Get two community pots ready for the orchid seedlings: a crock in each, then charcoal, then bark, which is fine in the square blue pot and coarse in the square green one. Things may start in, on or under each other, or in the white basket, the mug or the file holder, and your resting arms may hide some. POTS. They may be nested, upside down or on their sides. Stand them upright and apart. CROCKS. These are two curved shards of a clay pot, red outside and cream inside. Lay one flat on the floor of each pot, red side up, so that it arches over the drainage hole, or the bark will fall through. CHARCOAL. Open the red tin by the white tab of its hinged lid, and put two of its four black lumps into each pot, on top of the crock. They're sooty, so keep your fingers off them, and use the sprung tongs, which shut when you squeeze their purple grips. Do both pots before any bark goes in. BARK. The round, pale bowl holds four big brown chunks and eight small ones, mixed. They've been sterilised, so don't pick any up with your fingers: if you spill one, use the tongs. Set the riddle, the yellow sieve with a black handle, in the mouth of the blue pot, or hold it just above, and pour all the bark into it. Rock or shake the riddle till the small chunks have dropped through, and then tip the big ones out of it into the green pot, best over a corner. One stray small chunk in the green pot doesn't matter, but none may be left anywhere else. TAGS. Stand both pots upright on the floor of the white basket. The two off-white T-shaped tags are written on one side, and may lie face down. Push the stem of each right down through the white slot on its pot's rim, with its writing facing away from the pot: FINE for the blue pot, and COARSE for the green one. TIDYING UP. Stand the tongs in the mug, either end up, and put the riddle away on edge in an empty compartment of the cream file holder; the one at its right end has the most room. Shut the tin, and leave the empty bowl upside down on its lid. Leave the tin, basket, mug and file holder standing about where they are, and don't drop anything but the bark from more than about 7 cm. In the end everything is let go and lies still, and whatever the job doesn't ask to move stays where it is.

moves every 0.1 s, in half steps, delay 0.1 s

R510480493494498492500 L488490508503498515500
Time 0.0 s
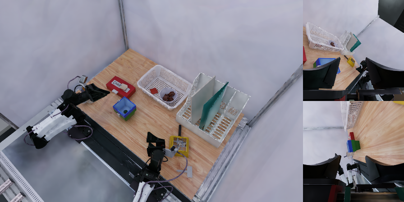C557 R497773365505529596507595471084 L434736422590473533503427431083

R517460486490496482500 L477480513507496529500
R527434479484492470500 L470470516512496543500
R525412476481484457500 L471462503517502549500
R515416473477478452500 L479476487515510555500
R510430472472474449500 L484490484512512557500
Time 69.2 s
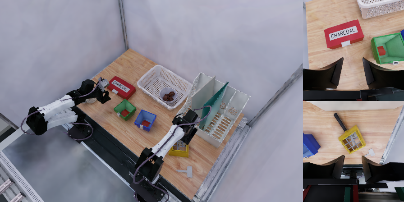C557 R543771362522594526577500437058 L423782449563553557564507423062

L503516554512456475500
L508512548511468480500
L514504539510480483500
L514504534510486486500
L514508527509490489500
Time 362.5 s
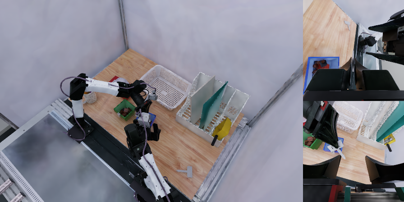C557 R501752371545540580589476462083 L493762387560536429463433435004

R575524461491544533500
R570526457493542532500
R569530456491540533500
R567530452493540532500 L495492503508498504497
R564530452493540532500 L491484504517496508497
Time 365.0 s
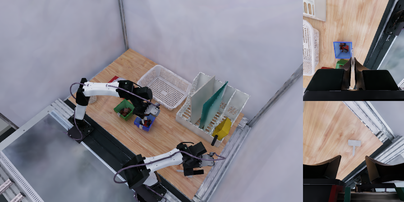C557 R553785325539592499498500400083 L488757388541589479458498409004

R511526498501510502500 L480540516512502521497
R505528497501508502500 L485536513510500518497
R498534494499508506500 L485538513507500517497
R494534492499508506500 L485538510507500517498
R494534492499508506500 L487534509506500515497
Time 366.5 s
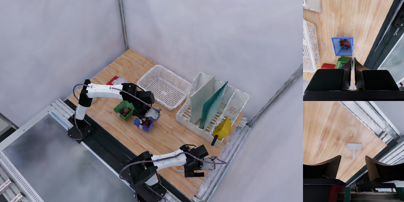C557 R555793325538593498492501400083 L485762391532594485456501410004

R497500495
R497500495
R498500497
R498500497
R498500497
R498500497
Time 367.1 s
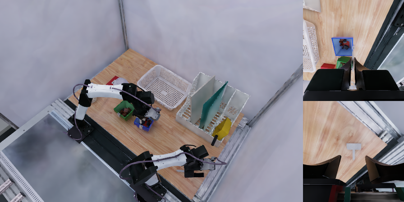C557 R555793325537593498491501400083 L485763391531594485456501410004

hold
hold
hold
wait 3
R504516499 L502508499
R506534498 L501518497
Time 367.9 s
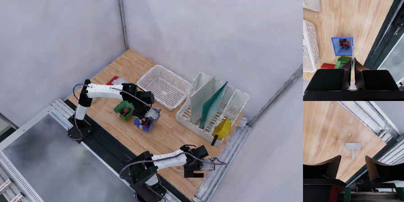C557 R554793324537593497491500400083 L485763391531594485456500410004

R511550498 L501522497
R515554497 L507518496
R521538503503500493500 L511506495498502494497
R526528506505498489500 L511496495499502491497
R524522508505498489500 L508492494497502492497
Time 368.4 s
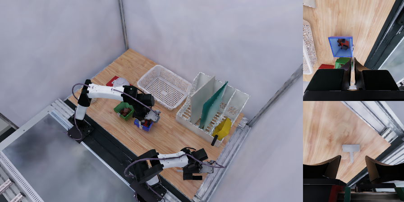C557 R553802323533594495489498401083 L484768391529595486456500410004

R521524505503498491500 L507492496498502494497
R518518505503496493500 L507490496
R515510504503496493500 L505492497
R515502504503496493500 L504492495
R511506505503496493500 L504492495
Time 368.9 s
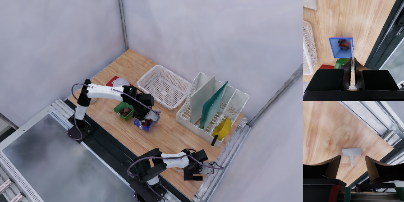C557 R555805323535594495489499401083 L485768391531594485456500410004

R508512504504496495500 L502494496
R506514505502496496500 L502496496
R508516504 L501496497
R509518506502496496500
R509514506502496496500
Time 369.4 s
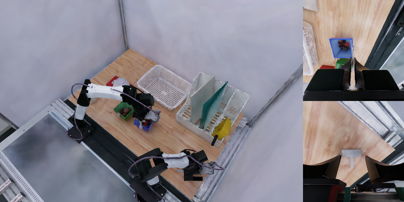C557 R556807323535593495489499401083 L485767390531594485455500410004

R508510504504496495500
R508506504504496495500
R505506504
R503504505
R502504503
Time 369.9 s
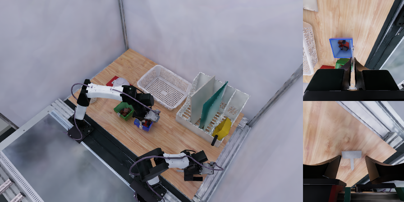C557 R556808323536593496489500401083 L485767390532594485455500411004

R501504504
R498504504
R498504504
R497504502
R497504502
R497504502
R497504502
R497504502
R497504502500500500460
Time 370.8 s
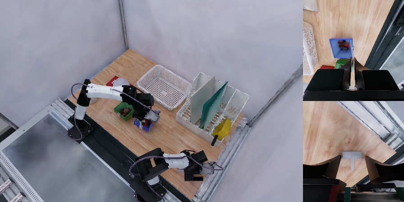C557 R557808323537593496490500400083 L485767390532594485455500411004

R497504502500500500460
R495504503501500502460
R495504503501500502460
R495504503501500502460
R495504503501500502460
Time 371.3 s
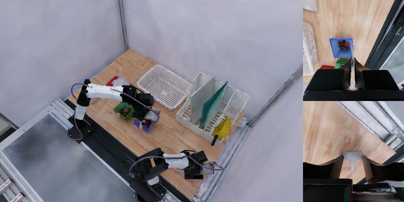C557 R557808323538592496490500400065 L485767390532594485455500411004

R495486503 L502506499
R495470503 L502510499
R495466503 L500510500
R497456502 L499512498
R506446505 L497514499
R513442508 L494518499
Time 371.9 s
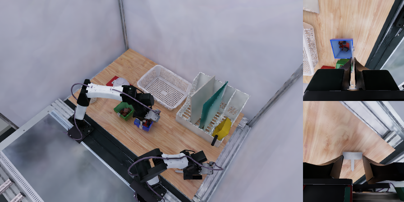C557 R555807322535593495490499400065 L486767390533593484455501411004

R514444510 L493520500
R510450508 L492520498
R507460507 L490522500
R507466507 L492524498
R510470508 L490526500
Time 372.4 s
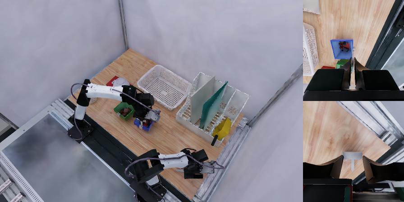C557 R555802323535593495490499400065 L486767390534593484455501411004

R513470508504500495490 L493524500
R514470510504500495490 L491524501
R514470510504500495490 L493524500
R514474510504500495490 L491526501
R507484507 L491528501
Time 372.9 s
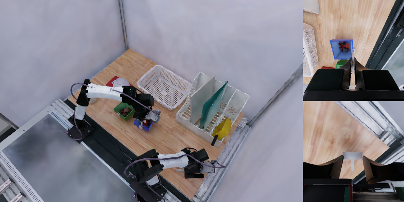C557 R556800323536593496490499400065 L486768390534593484455501411004

R499494503 L491524501
L491522501
L493518500
L491518501
L490518500
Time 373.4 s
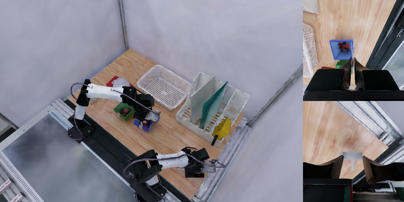C557 R556798323536593497490500400065 L486769390534593484455501411004

L490518500
L491516501
L493516500
L493516500502498506497
L493516500502500506497
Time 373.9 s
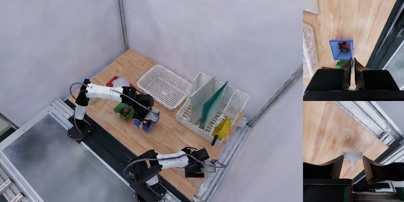C557 R556798323536593497490500400065 L486769390534593484455501411004

L493516500502500506497
L494516502502500506497
L494514502502498506497
L495514503502498506497
L495514503502498506497
L495514503502498506497
L495514503502498506497
L495514503502498506497
L495512503
L495512503
L494512502
L494512502
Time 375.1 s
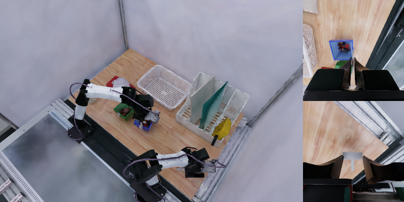C557 R556798323536593497490500400065 L486769389534593484455501411004

L494512502
L495512503
L495512503
L495512503
L495512503
L495504503
L494498502
L496492501
L497486502
L498486504
L496484505
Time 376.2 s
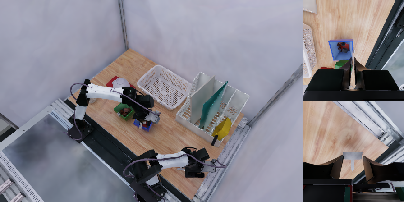C557 R556798323537593497490500400065 L486770389533593484455501410004

L496484505
L496484505
L496484505
L496486505
L496484505
L498484504
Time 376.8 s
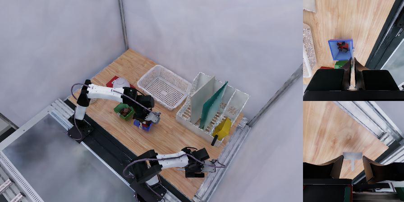C557 R556798323537593497490500400065 L485770389531594484455500410004

L504484502
L513480498496500491497
L521478498497500488497
L521480498495502486497
L519482497497502488497
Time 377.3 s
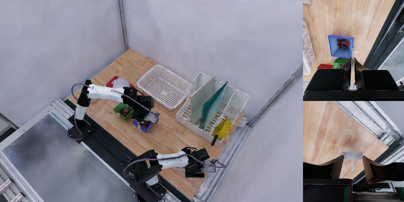C557 R556798323537593497490500400065 L483770390527595486456500410004

L517484496497502488497
L515486494498502489497
L514486495498502489497
L511486498499502491497
L507488500498500494497
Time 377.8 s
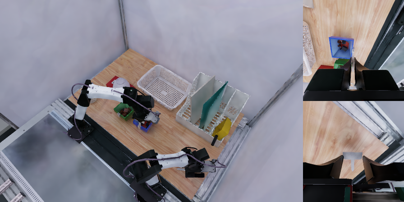C557 R556798323537593497490500400065 L484770389529594485455500410004

L504488499
L500490500
L496492501
L496494501
L496498501
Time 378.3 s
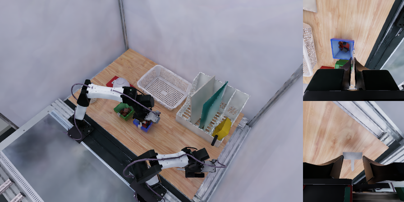C557 R556798323537593497490500400065 L485768389532593485455501411004

L496502501
L496504501
L496504501
L491502501501504502497
L488502501501510502497
L486500500499512503497
L481500501499514503497
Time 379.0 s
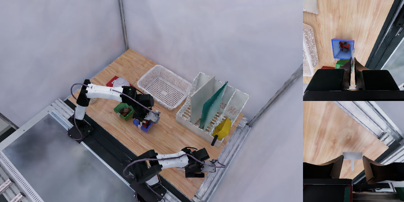C557 R556798323537593497490500400065 L486767389533593484453501411004

L478504500501516504497
L477506501502516506497
L477510501500512507497
L478516503500508510497
L479516502500504510497
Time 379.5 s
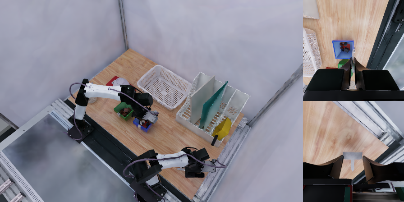C557 R556798323537593497490500400065 L485765389534592482446503416004

L482518502500502510497
L484516501501500509497
L484516501500500507497
L486516500500500507497
L488514501500500507497
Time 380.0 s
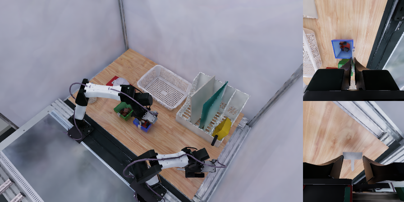C557 R556798323537593497490500400065 L484766389532593481445502416004

L493508500
L497504499
L498504501
hold
hold
hold
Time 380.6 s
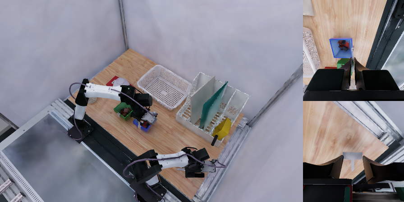C557 R556798323537593497490500400065 L482767389530594481445501416004

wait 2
L500506500
L500508500
L503510501
L506508501
L509506499
L511506498
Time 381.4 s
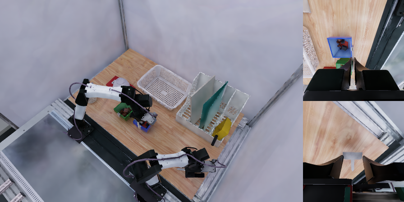C557 R556798323537593497490500400065 L481769389527594481445499416004

L513504498500500493497
L515506497500500493497
L516508499500500493497
L516512499500500493497
L516512499500500493497
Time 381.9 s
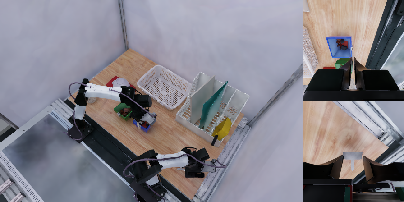C557 R556798323537593497490500400065 L480770389527594481445499416004

L516512499
L518512498
L518512498
L518512498
L518512498
L518512498
L518512498
L518510498
L518510498
L518512498
L518510498
L516510499
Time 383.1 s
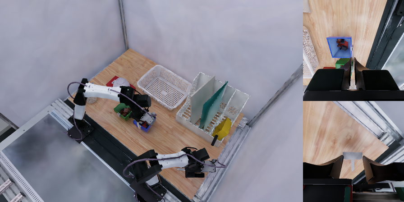C557 R556798323537593497490500400065 L480770389529594481445500416004

L516510499
L516510499
L516510499
L514510500
L510512500
L498508501
L491498501
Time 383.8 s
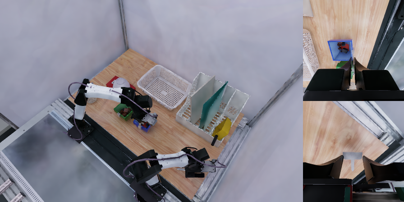C557 R556798323537593497490500400065 L483772389531593481445501416004

L491490501
L491488501
L492488503
L492488503
L492490503
L494488502
L494488502
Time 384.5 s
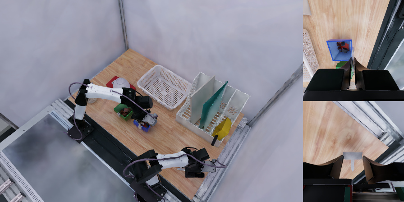C557 R556798323537593497490500400065 L483772389530593481445500416004

L497490502
L497490502
L499492503
L500492500
L502494499
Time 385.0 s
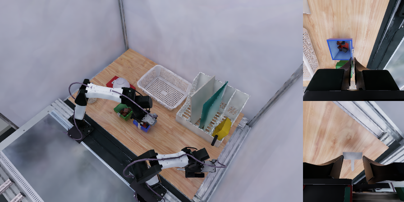C557 R556798323537593497490500400065 L482772389529594481445500416004

L502494499
L501494502
L501494502
L502494499
L502496499
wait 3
L502510499
L502520499
L502530499
L503542498
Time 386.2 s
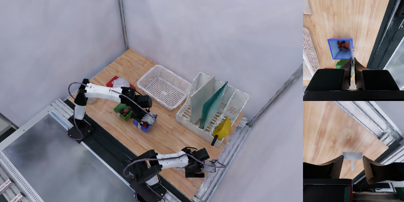C557 R556798323537593497490500400065 L482771389530594481446501416004

L503548498
L503552498
L502552499
L503550501
L503540501
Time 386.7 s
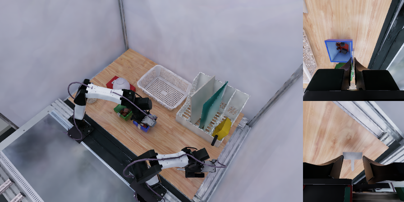C557 R556798323537593497490500400065 L482777389530594481446501416004

L504536499
L503534498
L502538499
L502536499
L502538499
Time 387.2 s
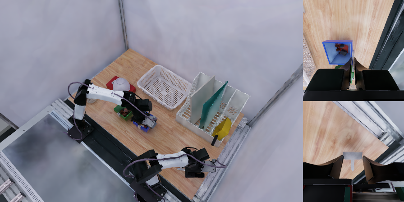C557 R556798323537593497490500400065 L482780389530593481446501416004

L502538499
L500538500
L500534500
L499528498
L499526498
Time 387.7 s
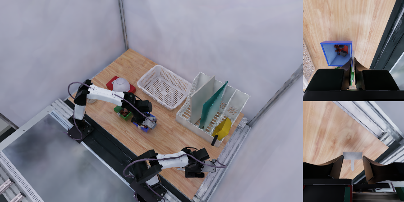C557 R556798323537593497490500400065 L483783389531593481446501416004

L499526498
L500524500
L500522500
L500514500
L499512498
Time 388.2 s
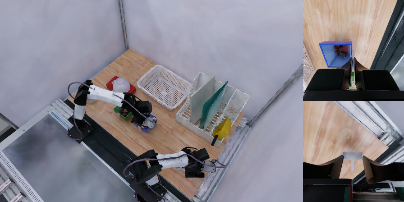C557 R556798323537593497490500400065 L483784389531593481446501416004

L499510498
L499508498
L498508501
L498506501
L498506501
L499506498
L499506498
L499506498
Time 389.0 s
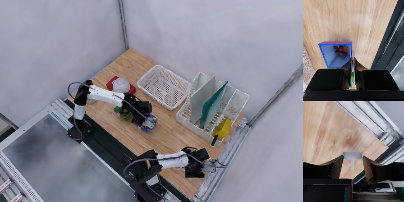C557 R556798323537593497490500400065 L483785389531593481446501416004

hold
hold
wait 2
L498500501498500501526
L498500501498500501526
L498500501498500501522
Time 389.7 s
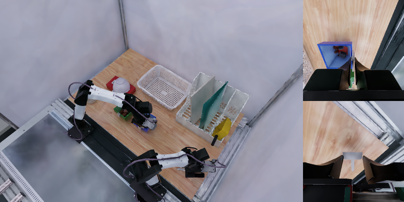C557 R556798323537593497490500400065 L483786389530593481446501416017

L499500498
L499500498
L499500498
L499498498
R500480500500498500490 L498488501
R500458500501496497490 L498476501
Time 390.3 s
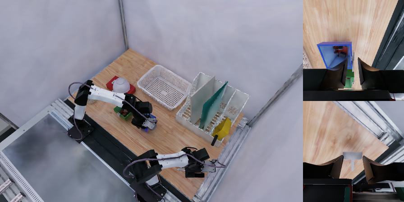C557 R556798323537593497490500400065 L483786389530593481445501416029

R496444505505482494490 L497464502
R491440508509468492490 L500450500
R478448515512454489490 L503442501
R474456518513448491490 L500440500
R468464524513444491490 L496432501
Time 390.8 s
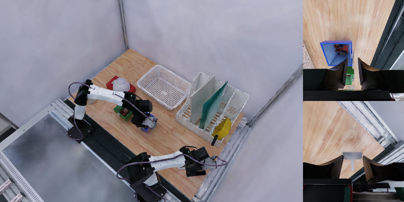C557 R557789325543590505502504400065 L483781389530594481446500416029

R462472526514442493490 L494424502
R457478529514440493490 L492418503508510494500
R453484530514440495490 L488422503517520489500
R448490533514440495490 L477438506524528486500
R447492536514440495490 L473440511530534480500
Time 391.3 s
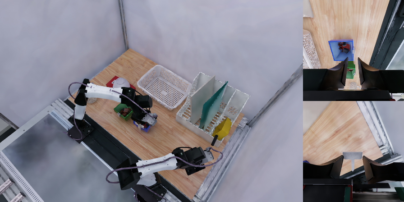C557 R553781329546585526533510406065 L483772390531593481442503418029

R445494537515440494490 L471434510534538472500
R445494540515438494490 L467438512535540469500
R442494542515438494490 L473448514535540466500
R440494543515438494490 L481456515537540465500
R438494547517438493490 L484462516536538464500
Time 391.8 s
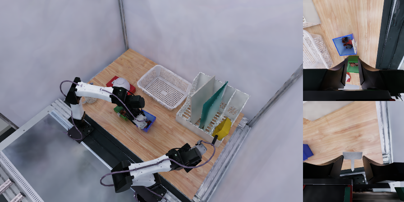C557 R547778335541579545561513422065 L476766391537592488427521435029

R436494548517436493490 L487462516536540464500
R434494549519436492490 L488460515535538462500
R434492549517436493490 L488458515535540462500
R433492551519436492490 L488460515533540460500
R431492552519436492490 L487462513535540462500
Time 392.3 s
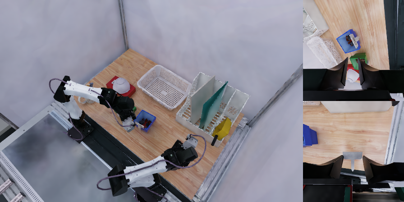C557 R539774342529573562584512447065 L470764393547588493418541460029

R431490552520436494490 L486464515535538462500
R430492550520438494490 L486462512535538462500
R429492548520438494490 L485464513535538462505
R429490548520438494490 L485464513535538462505
R428488547520438494490 L483464514535540462505
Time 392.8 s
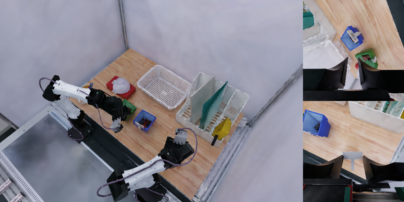C557 R530771351512565575597507478065 L463763396558581495419558489031

R428488547520438494490 L482464512535540462500
R428486547520440494490 L477464513535540462500
R429486548520440494490 L477464516533538463500
R432484549522440493490 L471462517531538464500
R436480551523440491490 L468462517531538467500
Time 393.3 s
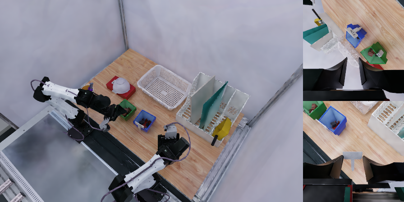C557 R519769358489560579599501513065 L456761399570571493431570519034

R439474553525440490490 L480468509524528474500
R439468556527442489490 L494476499515520483500
R440462558528442488490 L505486494508512490500
R440460558530442487490 L509494496504506495500
R440458558531442489490 L507494500503502493500
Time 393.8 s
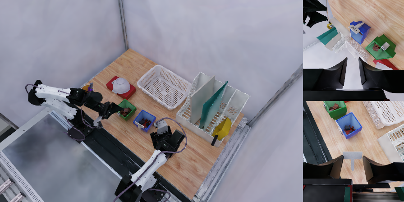C557 R508768367466556576590494544065 L452756400576564490443574536034

R439460556529442490490 L507494500501500494500
R434460557529442490490 L506494501
R434458557529442490490 L506492501
R432458556529440490490 L503494501
R432458556529442493490
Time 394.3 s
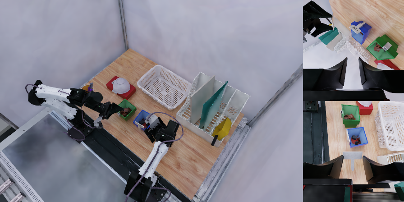C557 R498765376447553566570484570065 L453756400577562489445575537034

R428456554529442493490
R426458551529442493490
R424458552527440494490
R422460548524440496490
R423462543519444497490
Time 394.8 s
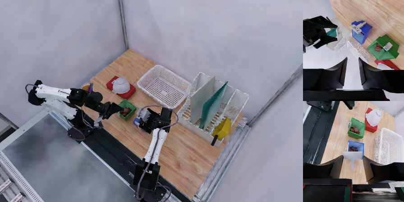C557 R487760388432552552541469586065 L453756400578562489445575537034

R426468531516452499490
R436470519513458501490
R451476507508468504490
R457478505506474505490
R461480500504478507490
